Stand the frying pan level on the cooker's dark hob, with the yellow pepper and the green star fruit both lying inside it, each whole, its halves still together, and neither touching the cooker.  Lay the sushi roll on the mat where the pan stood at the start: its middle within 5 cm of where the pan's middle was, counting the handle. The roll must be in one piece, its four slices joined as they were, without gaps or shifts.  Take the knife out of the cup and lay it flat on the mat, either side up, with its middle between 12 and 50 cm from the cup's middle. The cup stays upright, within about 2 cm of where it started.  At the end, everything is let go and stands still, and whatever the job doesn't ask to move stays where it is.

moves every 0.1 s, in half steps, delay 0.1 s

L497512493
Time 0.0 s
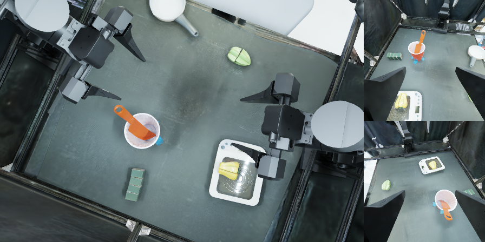C585 R472615283568562461449503414087 L525617261426565517522500598086

L487544473496500495500
L480588443494498490500
L482622421493498488500
L496648407493498488500
L516654402495498487500
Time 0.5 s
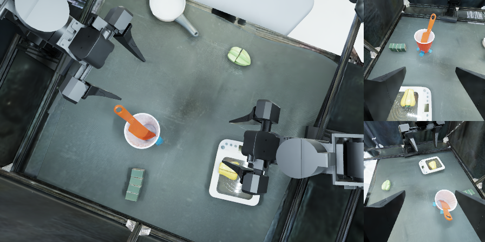C585 R472615283568562461449503414086 L523636248430570513520502598086

L535648407498498488500
L548628424501498491500
L546598446
L532558471502500499500
L513524489
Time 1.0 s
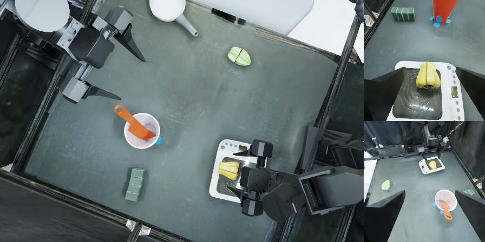C585 R472615283568562461449503414086 L533667230435575512519500598086

L501502497
hold
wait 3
L499502498500500500488
L500508500500500500488
L500510500
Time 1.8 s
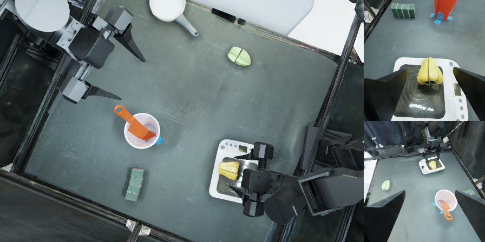C585 R472615283568562461449503414086 L534669229435575513519500598073

L500510500500498500505
L500510500
L500510500
L500510500
L499510498
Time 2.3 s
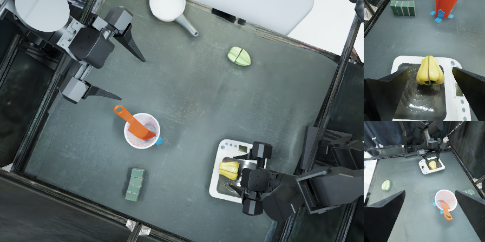C585 R472615283568562461449503414086 L534671229435575512518500598074

L502510499
L500510500
L500510500
L500510500
L502510499
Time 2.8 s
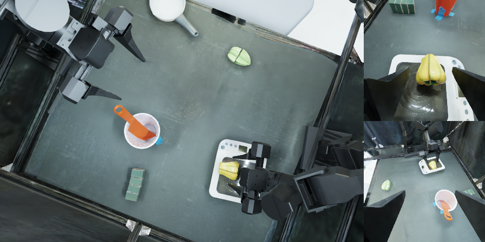C585 R472615283568562461449503414086 L533673229435575512518500598074

L500510500
L499510498
L500510500
L502510499
L502510499
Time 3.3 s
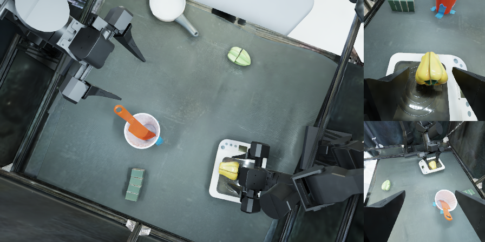C585 R472615283568562461449503414086 L533675229435575512518500598074

L500510500
L500508500
L500504500
hold
hold
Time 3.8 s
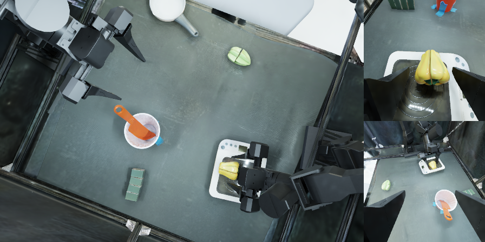C585 R472615283568562461449503414086 L534677229435575512518500598074

hold
L502502499499500498470
L500500500499500498470
L500498500500500500483
hold
L500496500
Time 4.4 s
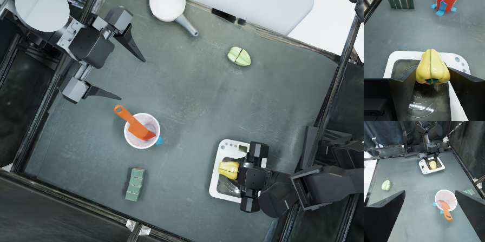C585 R472615283568562461449503414086 L534677229436575512518500598049

L500492500
L500464500500500500506
L500440500
L477434519489498489500
L460440541478498476500
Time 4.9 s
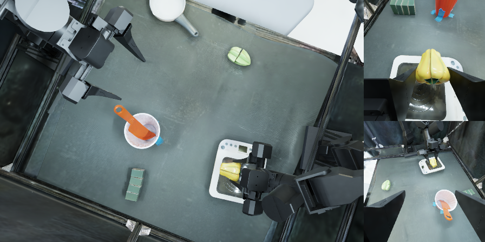C585 R472615283568562461449503414086 L533669230437576512518500598049

L452442553470496471500
L453446550470496471500
L471468530483496483500
L491490510495498493500
hold
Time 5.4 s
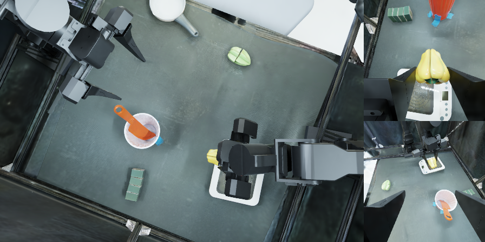C585 R472615283568562461449503414086 L523658239453588494518517597049

hold
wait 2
L491498505499502503500
L473496519500508504500
L445492541499514509500
L418486566499520513500
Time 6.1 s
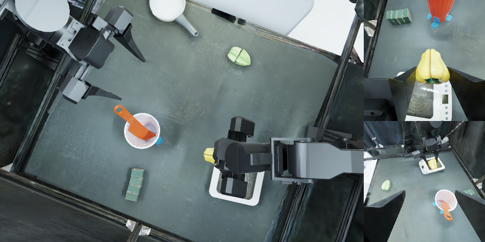C585 R472615283568562461449503414086 L520658242451587495521517596049

L400488592500526517500
L390490620501530519500
L385496647502534521500
L390502671500536523500
L401510693503538525500
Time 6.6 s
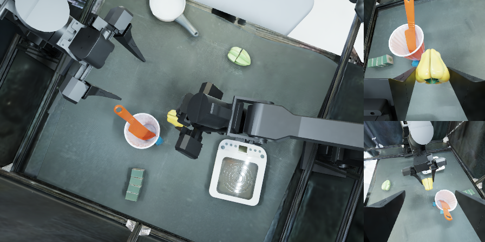C585 R472615283568562461449503414086 L493657270439579510541521588049

L420520709506538526500
L442528717507538525500
L468534716507536523500
L491536709509534522500
L510538691510530520500
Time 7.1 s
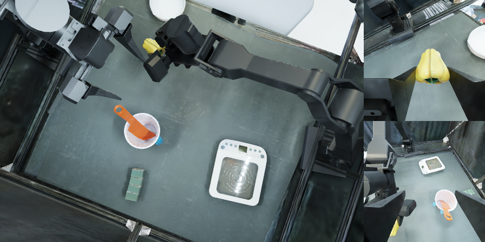C585 R472615283568562461449503414086 L477665322432564535563528572049

L524538667508526516500
L528534635507522512500
L525524598504516511500
L517514556503510507500
L506504521
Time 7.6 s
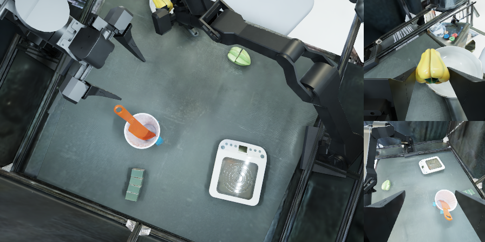C585 R472615283568562461449503414086 L483675357433554552573533560049

hold
hold
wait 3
L500504500
L500506500
L500510500
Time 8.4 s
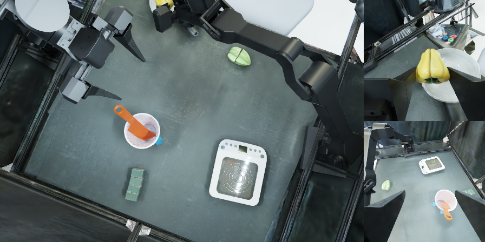C585 R472615283568562461449503414086 L483675358433553552573533560049

L498512501
L499510503
L498510501
L500508500
L501508502
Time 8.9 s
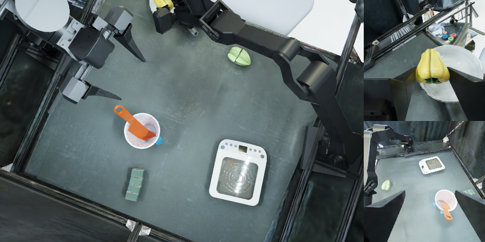C585 R472615283568562461449503414086 L483678358433553552573533560049

L498510501
L499510503
L501512502
L501508502
L500508500
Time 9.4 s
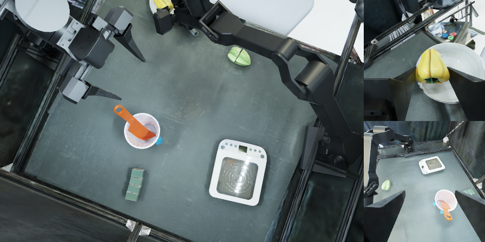C585 R472615283568562461449503414086 L483680358433553553573533560049

L498510501
L498510501
L498510501
L498510501
L500510500
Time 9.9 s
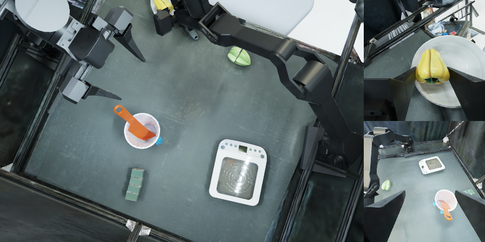C585 R472615283568562461449503414086 L482682359433553553573533560049

L500510500
L500500500
hold
hold
hold
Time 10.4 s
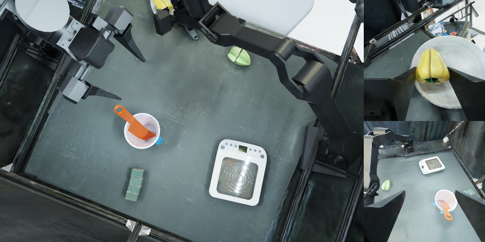C585 R472615283568562461449503414086 L482682359433552553573533560049

hold
L500502500501500502514
L500500500501500502514
L500496500500500500509
L500492500
L500466500
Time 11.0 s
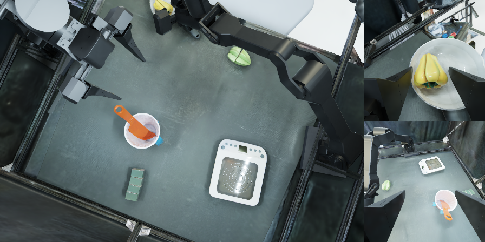C585 R472615283568562461449503414086 L482681359433552553573533560062

L500442500
L527430485501494487500
L554432473502488471500
L541464480501490476500
L515486494502498493500
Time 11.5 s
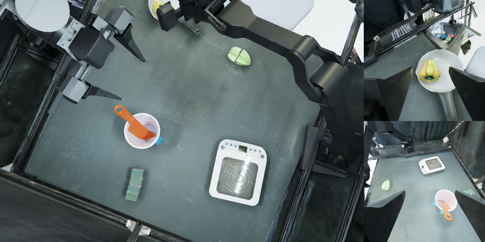C585 R472615283568562461449503414086 L488669356437560549573525563062

hold
hold
L501496502
L501494502
L501494502
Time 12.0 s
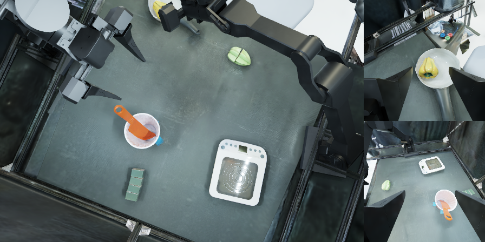C585 R472615283568562461449503414086 L489668355438561549573524564062

hold
hold
hold
L506512498499498492500
L515532490498496477500
L531554480496492461500
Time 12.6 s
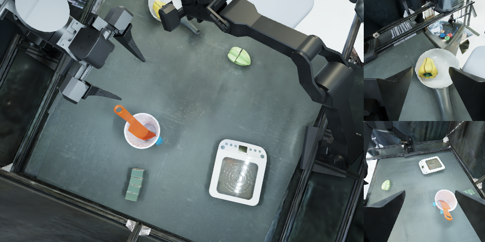C585 R472615283568562461449503414086 L490669355439563548574522564062

L543564473494488451500
L542556471493488453500
L530538478494490468500
L513516489498496488500
L504504499
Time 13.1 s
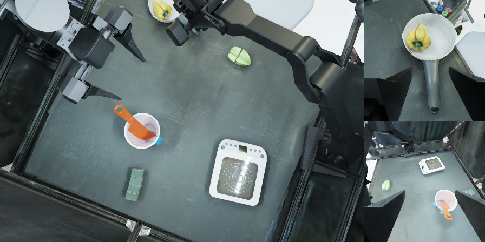C585 R472615283568562461449503414086 L499680349459582540571501571062

L500500500
hold
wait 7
L500504500500500500488
L500508500500500500488
L500510500
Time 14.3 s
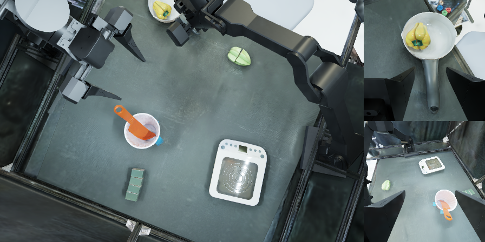C585 R472615283568562461449503414086 L499681349459582541571500571049

L500512500499498498505
L500512500
L501510502
L500510500
L502510499
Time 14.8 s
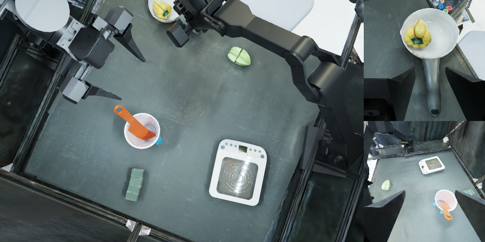C585 R472615283568562461449503414086 L499683349459582540571500571051

L502512499
L500512500
L498510501
L500510500
L502510499
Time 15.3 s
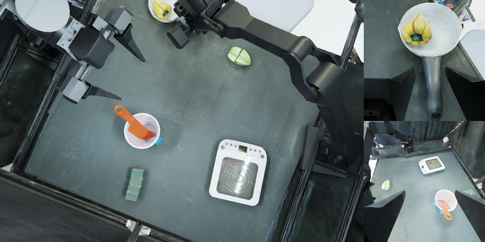C585 R472615283568562461449503414086 L499685349459582540570500571051

L500510500
L500510500
L500510500
L500506500
hold
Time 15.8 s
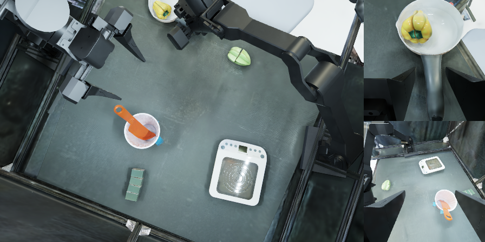C585 R472615283568562461449503414086 L499687349459582540570500571051

hold
hold
hold
L500500500501498502460
L500500500501498502460
L499500498500500500464
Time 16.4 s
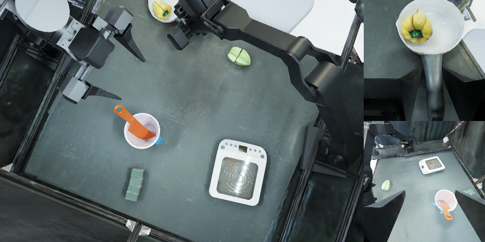C585 R472615283568562461449503414086 L499688349458582540570501571030

L500496500500500500477
L500496500500500500477
L501492502500500500477
L500466500
L500442500
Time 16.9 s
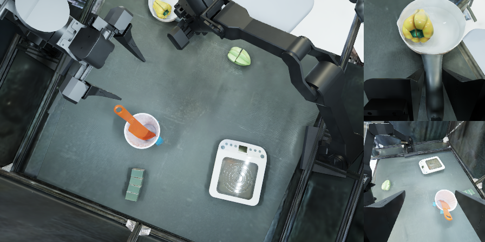C585 R472615283568562461449503414086 L499686349459582539570501572024

L523424472503496501490
L544422442503492503490
L557430426501490504490
L557432426501490504490
L535458457501494502490
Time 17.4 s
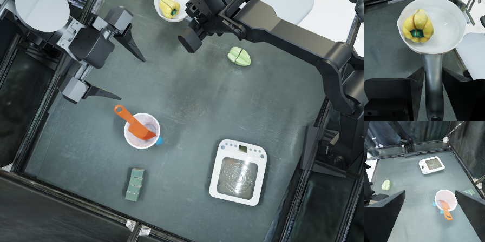C585 R472615283568562461449503414086 L507668338456581538567501575024

L511486485
hold
hold
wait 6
L499498492500498500490
L497492469500490500490
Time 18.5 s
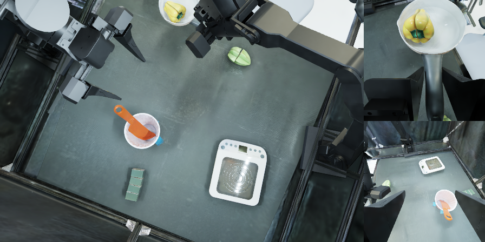C585 R472615283568562461449503414086 L510664335454581538565501576024

L496488435499482498490
L496484401500472496490
L503482374500466496490
L511484352499460496490
L527490335499454496490
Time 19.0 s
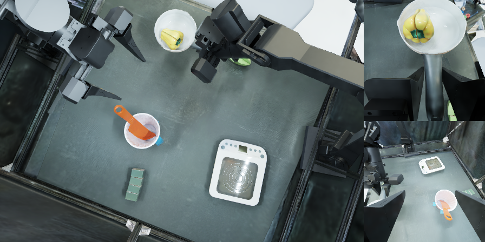C585 R472615283568562461449503414086 L510660313449581527548500588024

L542498325500450496490
L558508321500446496490
L572518326501446497490
L586528334499446498490
L594538348499446498490
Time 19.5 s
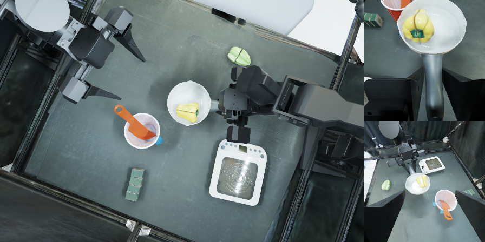C585 R472615283568562461449503414086 L525660270444583502505500600024

L598544366499448498490
L598550383502452499490
L591552403500458500490
L581550422500464500490
L567544440500470500490
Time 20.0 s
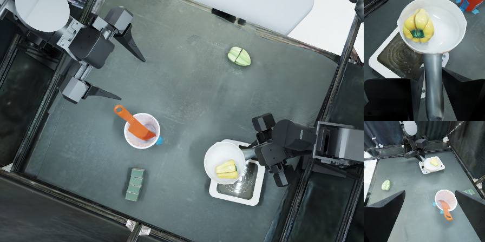C585 R472615283568562461449503414086 L549671240448583479464501593024

L550534457500476500490
L529520476500486500490
L512508491
hold
hold
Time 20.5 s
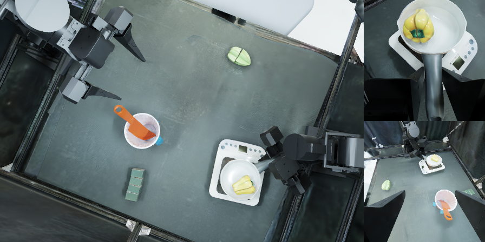C585 R472615283568562461449503414086 L558676233451582472451501587024

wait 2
L498504501
L500508500
L500510500
L500510500
L500508500
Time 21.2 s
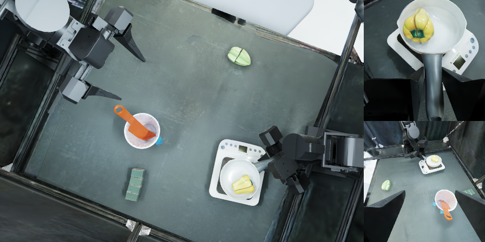C585 R472615283568562461449503414086 L558678233451582472451501587024

L500508500
L498506501
L500504500
hold
hold
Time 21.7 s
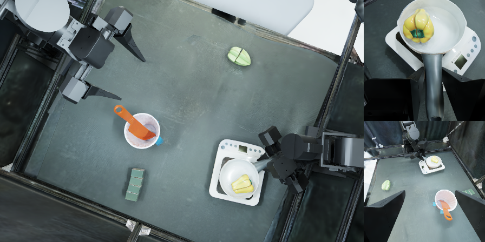C585 R472615283568562461449503414086 L558679233451582472451501587024

hold
L500498500500500500540
L500498500500500500540
L500498500500500500540
L498496501500500500520
L500492500
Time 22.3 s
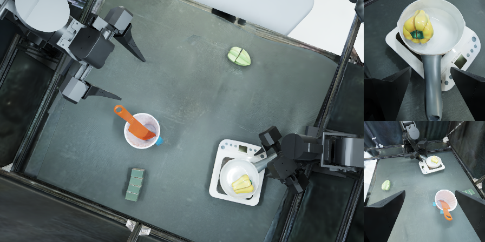C585 R472615283568562461449503414086 L558679233451582472451500587068

L498486501
L500466500
L500446500
L487446516499496485500
L473454530499494468500
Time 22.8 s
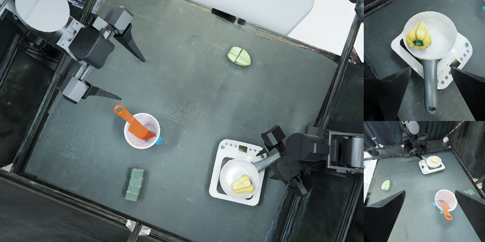C585 R472615283568562461449503414086 L557671233452583471451502587069

L463458538500492461500
L463462538499492460500
L477478524499494475500
L493492509499498492500
hold
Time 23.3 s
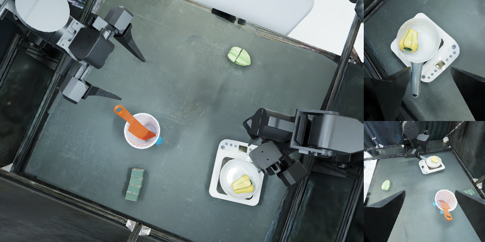C585 R472615283568562461449503414086 L550662241477592468448516584069

hold
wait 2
L491500514502508499500
L466504556506528498500
L438510616509554496500
L426518674511578496500
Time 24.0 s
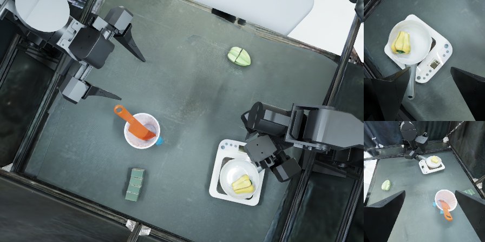C585 R472615283568562461449503414086 L545663247475593473459515590069

L435526720513594495500
L463536748513600495500
L495544755514598497500
L525546732512590498500
L539540684510570498500
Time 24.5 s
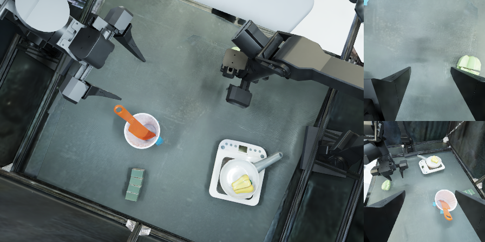C585 R472615283568562461449503414086 L535673303471595508538503593069

L533528614506544500500
L515512546502518499500
L501502508
hold
hold
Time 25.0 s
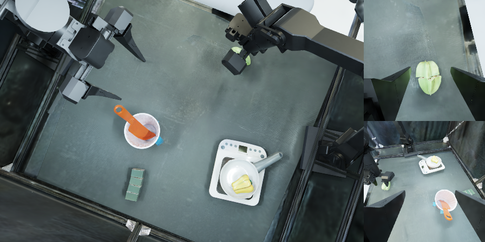C585 R472615283568562461449503414086 L540678323476595519561500579069

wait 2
L502504499
L500508500500498500500
L500510500
L500510500
L500510500
L500510500500498500500
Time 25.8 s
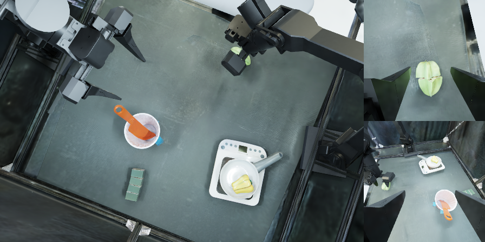C585 R472615283568562461449503414086 L540679323476595519561500579069

L499510498
L499510498
L500510500
L500510500500498500500
L499510498
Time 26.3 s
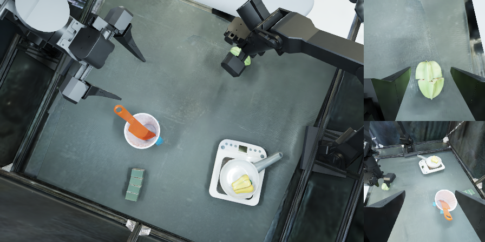C585 R472615283568562461449503414086 L540682322476595518560500580069

L499510498
L500510500
L500510500500498500500
L499510498
L499510498
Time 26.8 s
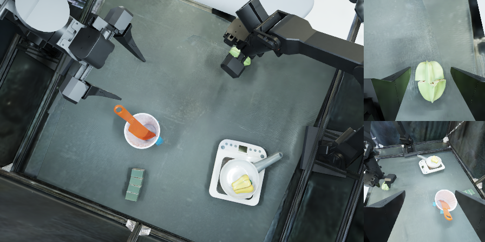C585 R472615283568562461449503414086 L539684322476595518559500581069

L500510500500498500500
L500506500
hold
hold
hold
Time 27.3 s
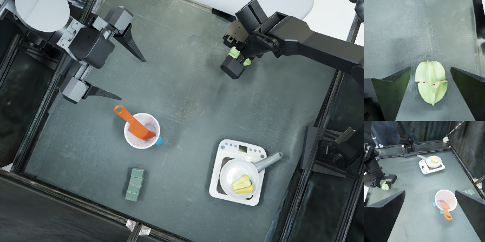C585 R472615283568562461449503414086 L539685322475595518558500581069

L500500500500500500472
L500498500500500500472
L500498500500500500486
hold
L500496500
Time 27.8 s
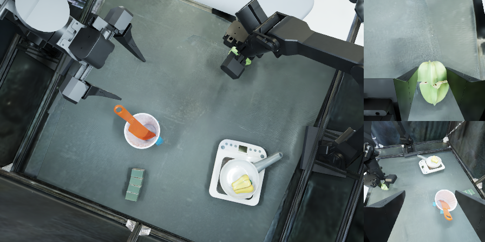C585 R472615283568562461449503414086 L540685322476595518558500581043

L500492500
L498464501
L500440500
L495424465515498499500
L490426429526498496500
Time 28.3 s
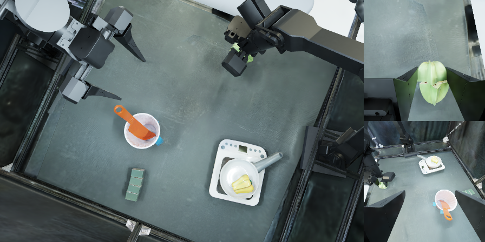C585 R472615283568562461449503414086 L539677321475595519558499582043

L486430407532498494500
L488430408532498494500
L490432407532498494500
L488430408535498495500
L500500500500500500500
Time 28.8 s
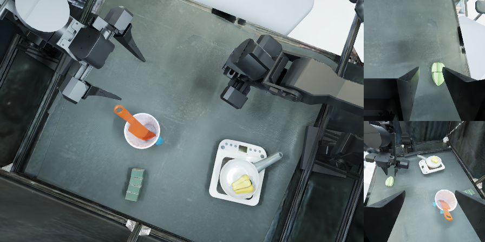C585 R472615283568562461449503414086 L535659299479587543554473580040

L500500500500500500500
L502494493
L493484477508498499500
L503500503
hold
